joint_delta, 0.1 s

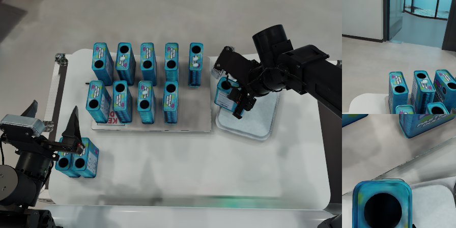R joints 22 99 65 -33 -16 -37, 343 -115 134, 20 40 -90, 88 -47 -1, 35. L joints -1 2 1 0 7 -3, 247 274 239, 99 -16 -7, -15 -99 8, 88. Camera 0 1 872, 36 5 -93, 3 -100 -4

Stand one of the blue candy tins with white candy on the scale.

R429554584357407179488
